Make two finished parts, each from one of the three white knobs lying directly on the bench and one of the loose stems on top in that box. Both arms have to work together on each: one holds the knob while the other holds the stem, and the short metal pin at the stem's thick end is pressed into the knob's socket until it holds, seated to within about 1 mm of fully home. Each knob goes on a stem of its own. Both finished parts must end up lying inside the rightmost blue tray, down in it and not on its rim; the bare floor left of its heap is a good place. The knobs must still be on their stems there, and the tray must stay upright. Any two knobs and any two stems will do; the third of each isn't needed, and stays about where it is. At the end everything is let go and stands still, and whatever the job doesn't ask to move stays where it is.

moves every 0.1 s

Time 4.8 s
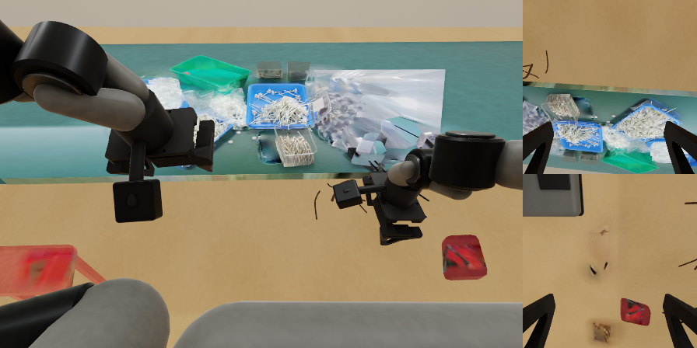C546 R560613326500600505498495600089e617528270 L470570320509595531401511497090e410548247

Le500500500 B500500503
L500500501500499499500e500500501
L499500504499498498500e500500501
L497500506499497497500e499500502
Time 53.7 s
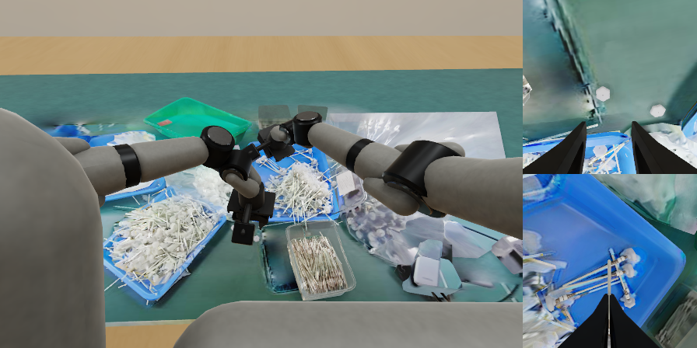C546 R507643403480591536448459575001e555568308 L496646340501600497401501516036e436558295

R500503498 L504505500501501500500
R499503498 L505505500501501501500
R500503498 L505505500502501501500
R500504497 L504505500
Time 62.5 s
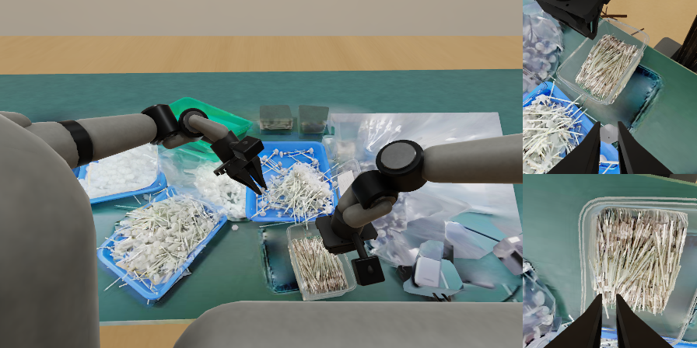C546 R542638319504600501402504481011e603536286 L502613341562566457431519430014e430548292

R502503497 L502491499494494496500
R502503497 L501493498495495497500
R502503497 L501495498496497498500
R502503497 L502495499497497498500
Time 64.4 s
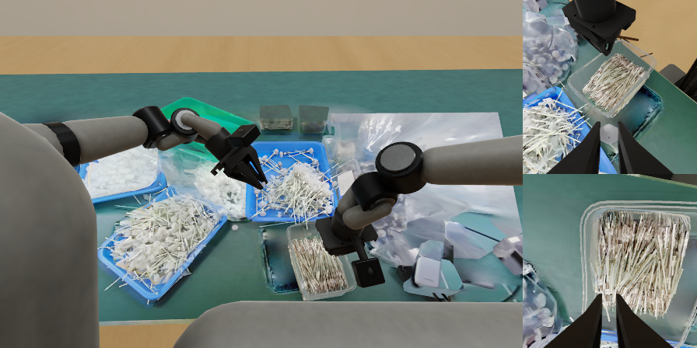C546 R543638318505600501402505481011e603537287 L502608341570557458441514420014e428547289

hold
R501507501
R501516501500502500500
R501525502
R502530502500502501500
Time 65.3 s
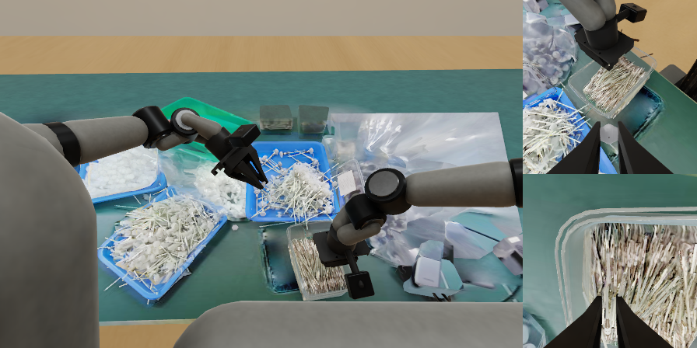C546 R543652318506600501402506483011e601546289 L502608341571557458441514420014e428547289

R500509501
R500510501
R500508501
R501507501
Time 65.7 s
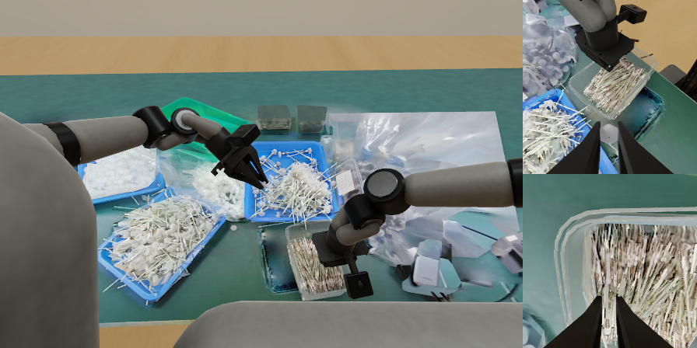C546 R543653319505600501402505482011e601546289 L502608341571557458441514420014e428547289

R502505501499501500489
R501503501499501500489
R505504501
R505502501
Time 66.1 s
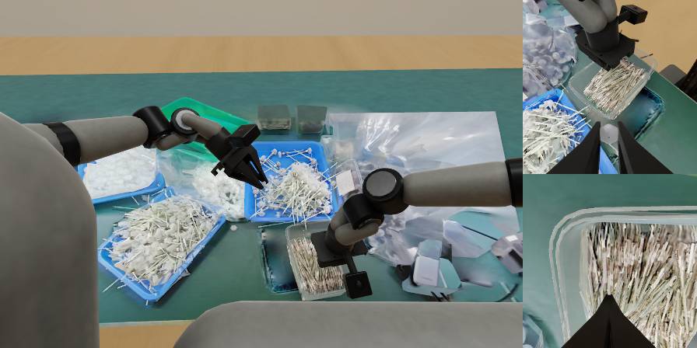C546 R542653319505600501402505482000e600546290 L502608341571557458441514420014e428547289

R505501500
R504501500
R502492500
R502483500
R502472501
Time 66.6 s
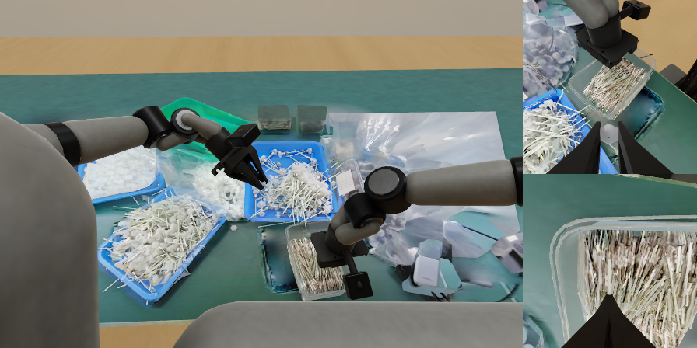C546 R542649317504600499402504483000e601544289 L502608341571557458441514420014e428547289

R503465505
R503469504
R503475505
R503486505
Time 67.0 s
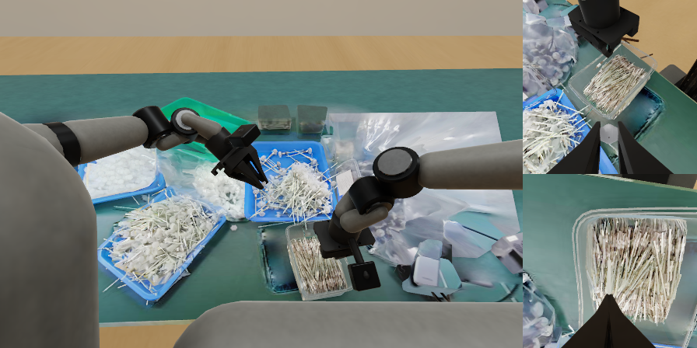C546 R541640317505600499402504483000e602538287 L502608341571557458441514420014e428547289

R503495504
R504500503
R504502502
R500500500
R500500500
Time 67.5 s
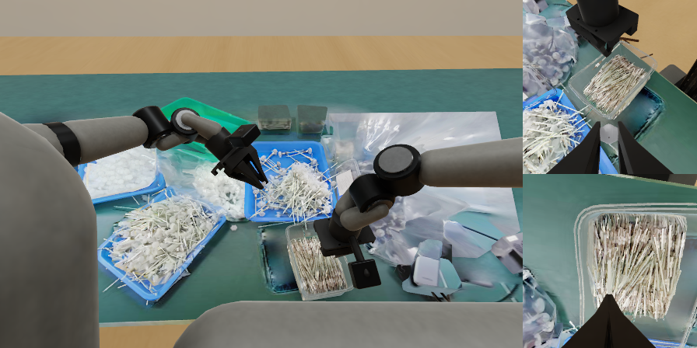C546 R542639318505600500402505483000e603537287 L502608341571557458441514420014e428547289

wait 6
R498497503502496501500
R494495505505492503500
R488492506508488505500
R487489506510485505500
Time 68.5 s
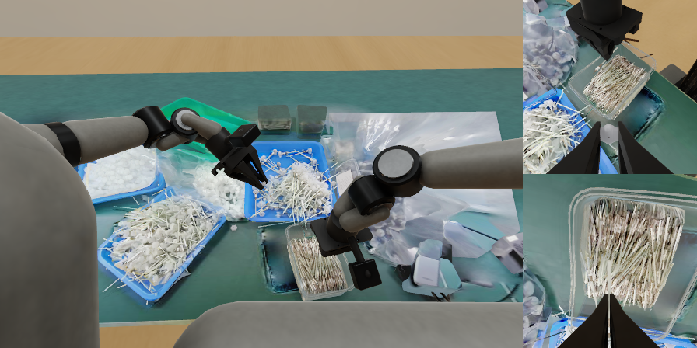C546 R538638320501600510404503471001e603536286 L502608341571557458441514420014e428547289

R487488507511484506500
R487488507511485506500
R488489507510485505500
R486488507510485505500
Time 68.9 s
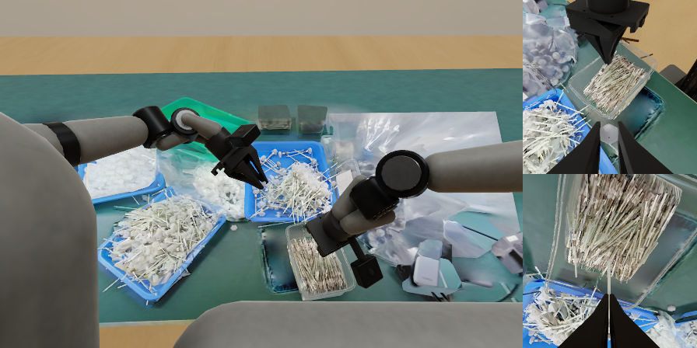C546 R533633323489596525413503451001e604534284 L502608341571557458441514420014e428547289

R487488508511485505500
R487488507511484506500
R487488508510484506500 L504504498
R486487509511485506500 L508508496500499501500
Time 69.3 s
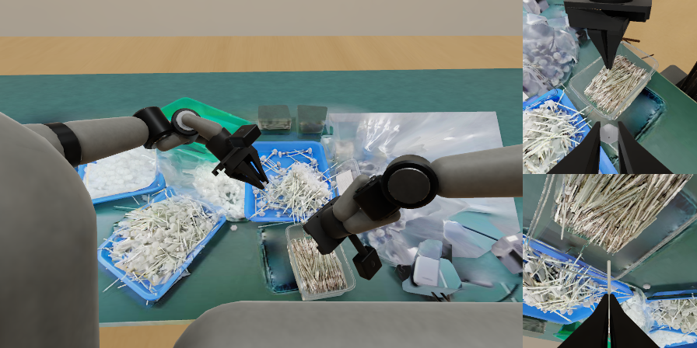C546 R528629326475590536426507433001e605533283 L503608340571557459442514420014e428547289

R488489507509487505500 L511511493
R491492504506490504500 L510511493
R493493505505493503500 L508510495
R494494503504494502500 L506509496
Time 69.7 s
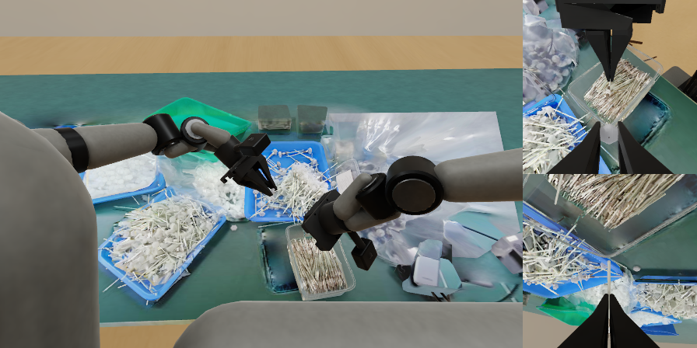C546 R524626328466585540435510425001e605532282 L508611338571557459442515420014e429548290

R496496501503496502500 L504507497
R497497502502497502500 L503506497
R497497501502496501500 L503506497
R497497502502496501500 L503506497
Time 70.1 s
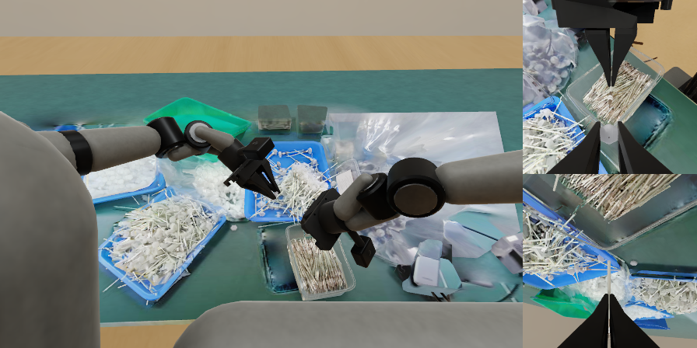C546 R523625329463583542439512422001e605532282 L509613337571557459442515420014e429549290

R496497502502496502500 L503506497
R496496503503496502500 L503507497
R498498502502497501500 L503506497
L501504498
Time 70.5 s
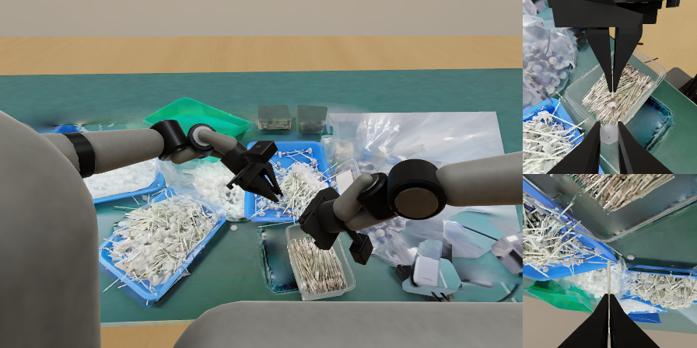C546 R521624329460581543442514420001e605532282 L510614336571556459442515420014e429549290

L500503500
L499503500
L499503500
L498503500
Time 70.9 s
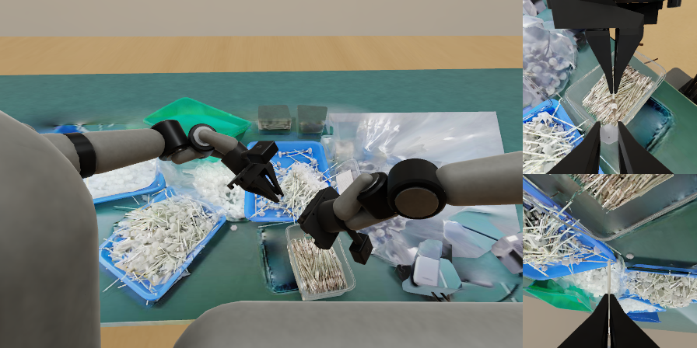C546 R521624329459581543442513419001e605532282 L511614336571556458442515420014e429549290

L498503500
L498503500
L498503500
L498503500
L499502500
hold
